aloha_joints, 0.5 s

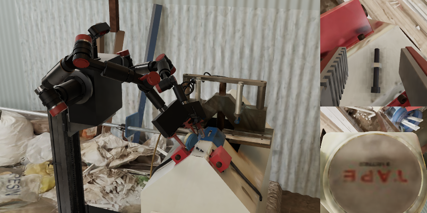R joints 37 77 -47 -80 101 38 -82, 574 -255 179, 63 10 -77, 40 81 43, 64. L joints -18 113 27 -49 -97 43 -45, 586 -113 133, 55 -38 -74, -57 -82 0, 33. Camera 946 -1614 836, -32 88 -34, 94 34 0
[-0.316, 1.972, 0.465, -0.858, -1.690, 0.748, -0.777, 0.48, 0.646, 1.351, -0.818, -1.402, 1.764, 0.659, -1.427, 0.91]

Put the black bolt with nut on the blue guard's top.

[-0.306, 1.979, 0.467, -0.843, -1.695, 0.749, -0.767, 0.48, 0.614, 1.331, -0.783, -1.368, 1.762, 0.734, -2.028, 0.71]
